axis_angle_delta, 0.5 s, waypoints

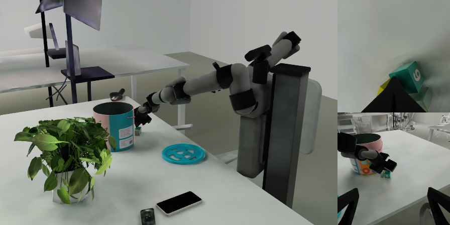R 402 -224 254, 78 61 -15, 62 -79 -1, 89. L 652 12 42, 50 -19 -84, -86 3 -52, 0. Camera -660 1527 845, 55 -76 -34, -81 -59 0

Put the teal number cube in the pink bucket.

right position: 0.0 0.0 0.0; rotation: -0.06 0.98 0.17 0.1; gripper: 8.9
left position: -1.8 0.6 -1.0; rotation: 0.30 0.24 0.92 1.7
